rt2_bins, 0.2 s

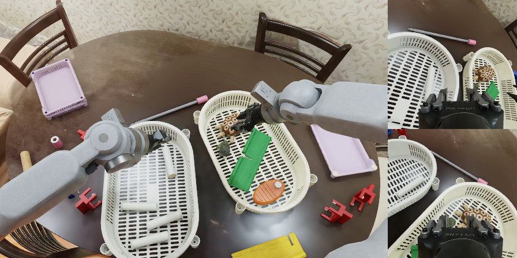R 538 -317 198, 46 28 -84, 65 -76 10, 39. L 525 -79 223, 37 -45 -81, 5 -86 50, 39. Camera 66 -25 1026, 50 -16 -85, -30 -95 0

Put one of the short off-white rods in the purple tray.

0 115 171 120 131 128 161 154 129 131 129 128 128 128 156
